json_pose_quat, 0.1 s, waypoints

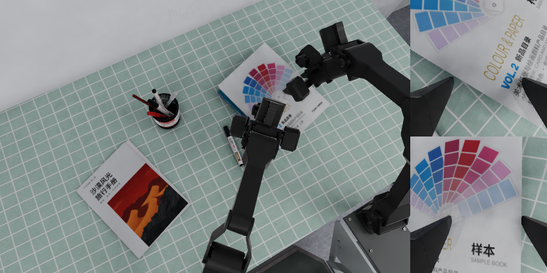R 454 -317 73, 33 30 -89, 24 -94 -23, 86. L 374 -165 58, 24 -46 -86, -72 -67 15, 86. Camera 230 121 908, 24 -13 -96, -49 -87 -1
{"right": {"position": [0.454, -0.317, 0.073], "rotation": [0.137, -0.968, -0.098, -0.186], "gripper": 0.086}, "left": {"position": [0.374, -0.165, 0.058], "rotation": [0.172, 0.891, -0.367, 0.207], "gripper": 0.086}}

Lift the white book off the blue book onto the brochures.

{"right": {"position": [0.452, -0.307, 0.075], "rotation": [0.150, -0.967, -0.105, -0.177]}, "left": {"position": [0.371, -0.175, 0.070], "rotation": [0.185, 0.882, -0.375, 0.216]}}
